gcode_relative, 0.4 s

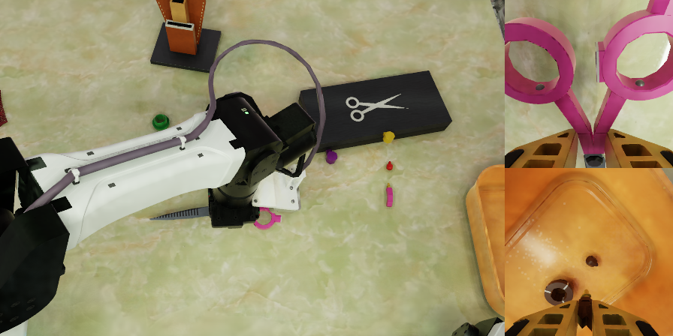R 219 -475 77, 8 2 -100, 70 -71 4, 8. L 239 13 57, 8 9 -99, -99 -6 -9, 18. Camera 2 3 707, 42 -4 -91, -2 -100 4

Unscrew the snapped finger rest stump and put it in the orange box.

T1 G91 G1 X0.6 Y2.2 Z1.0 A0.4 B-0.4 C0.3 S0.0
T2 G91 G1 X-0.7 Y-0.2 Z0.0 A0.1 B-0.1 C0.1 S0.0
